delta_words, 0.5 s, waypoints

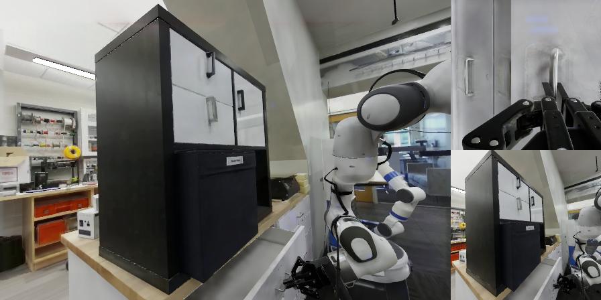R 202 462 672, -85 44 28, -37 -89 27, 9. Camera 342, 0 -4 100, 100 5 0

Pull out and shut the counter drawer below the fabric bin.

R left 78 down 3 away 60 tipaway 3 tipleft 4 close 9
